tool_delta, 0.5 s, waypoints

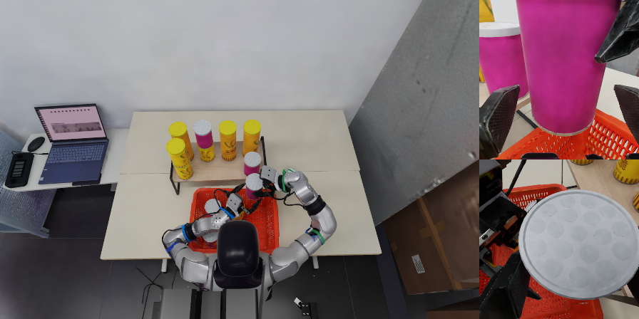R 67 922 427, -80 58 15, 18 0 98, 66. L 54 964 414, 72 1 70, 70 0 -72, 81. Camera 1174, 1 86 51, 100 -1 0

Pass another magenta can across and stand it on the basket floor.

R500500500500500500487 L504464450502498500501
